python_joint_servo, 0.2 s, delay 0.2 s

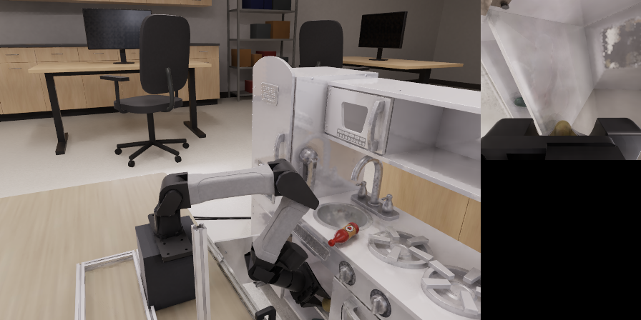R joints -15 176 57 82 -14 -85, 401 -112 27, 82 3 -58, 56 -25 79, 26. Camera -117 -695 734, 38 86 -35, 92 -40 0
arm.servo_j([-0.270, 3.066, 0.997, 1.435, -0.244, -1.476])
arm.gripper.move(0.026)

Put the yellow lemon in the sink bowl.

arm.servo_j([-0.266, 3.042, 0.979, 1.442, -0.265, -1.492])
arm.gripper.move(0.000)
